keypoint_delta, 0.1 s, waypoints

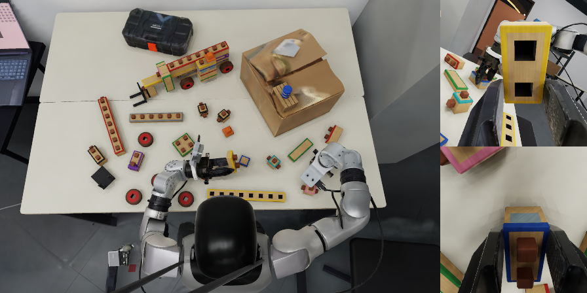R 309 1012 263, 1 100 1, -72 0 70, 31. L 21 882 237, 97 -26 2, -11 -49 -87, 31. Camera 1034, -1 95 32, 100 1 0

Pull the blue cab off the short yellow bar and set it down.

R501500500511500488488500509 L500499499504517528497487474
